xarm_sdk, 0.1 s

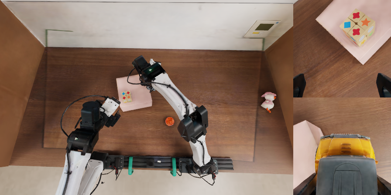R 422 2 160, 35 -10 -93, -18 -98 3, 57. L 256 206 216, 69 -14 -71, -49 -82 -31, 80. Camera 66 16 903, 33 2 -94, 3 -100 -1
right.set_servo_cartesian([422.2, 1.7, 160.1, 178.0, -21.3, -9.8])
right.set_gripper_position(484)
left.set_servo_cartesian([256.1, 206.2, 215.9, -156.4, -38.9, -46.0])
left.set_gripper_position(682)

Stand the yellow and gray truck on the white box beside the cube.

right.set_servo_cartesian([419.7, 49.4, 173.8, 179.3, -22.9, -0.8])
right.set_gripper_position(142)
left.set_servo_cartesian([253.3, 206.3, 200.9, -156.8, -37.9, -44.8])
left.set_gripper_position(683)
